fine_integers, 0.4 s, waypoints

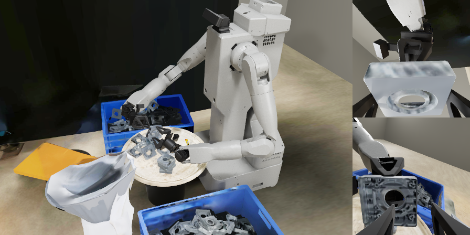R 534 5 244, -33 95 0, 90 31 29, 43. L 488 45 216, 47 -85 24, 35 -8 -94, 76. Camera 881 1502 1352, -28 -78 -56, -94 34 0
53428,484,24369,-7721,-15154,-11852,4253,48823,4530,21649,-1954,16229,-19389,7574

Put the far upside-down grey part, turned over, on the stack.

55710,-5634,24169,-7891,-15229,-11850,8998,47137,7251,20649,-2083,19344,-16800,5406
